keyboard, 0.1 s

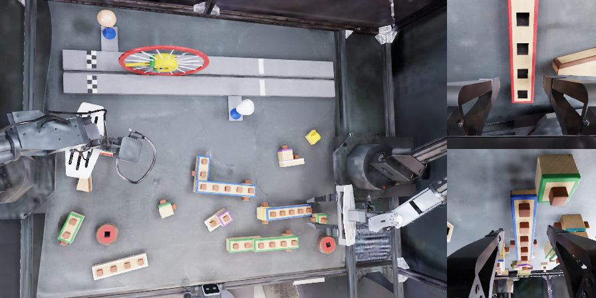R 478 817 -109, -48 87 -3, 3 -1 -100, 50. L -102 813 66, 0 100 0, -17 0 -99, 49. Camera 870, 27 96 7, 96 -27 0

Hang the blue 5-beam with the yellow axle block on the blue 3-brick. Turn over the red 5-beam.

R> a1 f1
